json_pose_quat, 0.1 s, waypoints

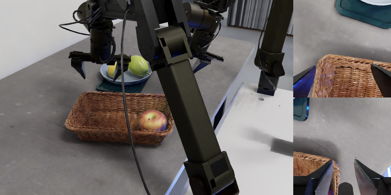R 223 -68 128, 29 13 -95, -86 -39 -32, 32. L 440 74 120, 24 -17 -96, -83 -55 -12, 83. Camera -61 705 545, 40 -75 -53, -88 -48 1
{"right": {"position": [0.223, -0.068, 0.128], "rotation": [0.134, -0.829, 0.535, -0.090], "gripper": 0.032}, "left": {"position": [0.440, 0.074, 0.120], "rotation": [0.015, 0.867, -0.476, 0.149], "gripper": 0.083}}

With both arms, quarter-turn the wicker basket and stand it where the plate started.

{"right": {"position": [0.202, 0.006, 0.122], "rotation": [0.144, -0.822, 0.544, -0.088]}, "left": {"position": [0.437, 0.160, 0.121], "rotation": [-0.036, 0.843, -0.535, 0.052], "gripper": 0.084}}
